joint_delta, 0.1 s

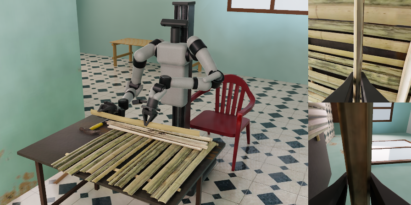R joints 19 31 -11 -122 -73 19 7, 513 -217 142, 99 -3 10, -10 0 99, 29. L joints -36 39 -46 -117 -35 51 -69, 520 82 143, 35 -14 -93, -94 2 -35, 9. Camera 1899 820 831, -84 -42 -34, -45 89 0

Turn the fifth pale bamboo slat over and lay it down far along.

R513481517488483481477532 L501500500501500498501491
